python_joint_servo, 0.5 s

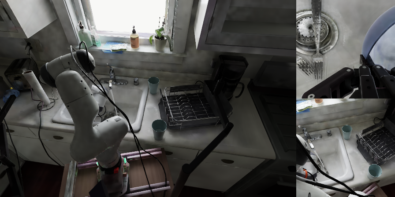R joints 31 36 -25 -133 -50 191 105, 541 115 113, 34 -3 -94, 60 77 20, 4. Camera -383 -137 1094, 69 -12 -72, -17 -98 0
arm.servo_j([0.535, 0.633, -0.429, -2.321, -0.877, 3.328, 1.828])
arm.gripper.move(0.004)

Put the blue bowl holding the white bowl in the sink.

arm.servo_j([0.591, 0.747, -0.480, -2.284, -0.824, 3.414, 1.849])
arm.gripper.move(0.000)
